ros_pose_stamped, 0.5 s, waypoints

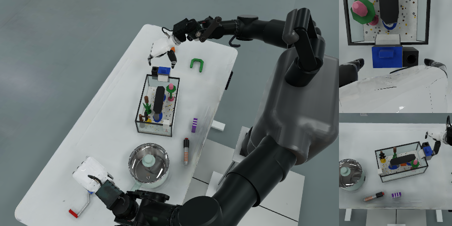R 497 -147 157, -6 22 -97, 96 26 0, 95, tips -28 72 189, -29 191 205, -32 117 142, -51 122 141, -69 129 139. L 473 389 201, 26 -34 -90, 92 -19 34, 46, tips 11 91 200, 12 166 210, 20 115 147, 38 118 146, 56 125 146. Camera 148 525 1002, 21 -46 -86, -91 -41 0
right_pose: {position: {x: 0.4969, y: -0.1471, z: 0.1571}, orientation: {x: -0.602, y: -0.790, z: -0.071, w: 0.090}}
right_gripper: {position: 0.0953}
right_thumb: {thumb_x: -0.0280, thumb_y: 0.0720, thumb_z: 0.1887}
right_index: {index_x: -0.0293, index_y: 0.1911, index_z: 0.2049}
right_middle: {middle_x: -0.0324, middle_y: 0.1173, middle_z: 0.1415}
right_ring: {ring_x: -0.0514, ring_y: 0.1222, ring_z: 0.1411}
right_little: {little_x: -0.0691, little_y: 0.1293, little_z: 0.1390}
left_pose: {position: {x: 0.4734, y: 0.3892, z: 0.2005}, orientation: {x: 0.772, y: 0.596, z: -0.002, w: 0.222}}
left_gripper: {position: 0.0459}
left_thumb: {thumb_x: 0.0114, thumb_y: 0.0910, thumb_z: 0.1998}
left_index: {index_x: 0.0117, index_y: 0.1659, index_z: 0.2104}
left_middle: {middle_x: 0.0201, middle_y: 0.1154, middle_z: 0.1469}
left_ring: {ring_x: 0.0384, ring_y: 0.1179, ring_z: 0.1462}
left_little: {little_x: 0.0564, little_y: 0.1251, little_z: 0.1462}

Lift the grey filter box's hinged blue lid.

right_pose: {position: {x: 0.4986, y: -0.1474, z: 0.1605}, orientation: {x: -0.601, y: -0.792, z: -0.066, w: 0.086}}
right_gripper: {position: 0.1019}
right_thumb: {thumb_x: -0.0281, thumb_y: 0.0729, thumb_z: 0.1890}
right_index: {index_x: -0.0294, index_y: 0.1902, index_z: 0.2051}
left_pose: {position: {x: 0.4736, y: 0.3895, z: 0.2006}, orientation: {x: 0.772, y: 0.596, z: -0.001, w: 0.222}}
left_gripper: {position: 0.0485}
left_thumb: {thumb_x: 0.0114, thumb_y: 0.0922, thumb_z: 0.1998}
left_index: {index_x: 0.0117, index_y: 0.1649, index_z: 0.2102}
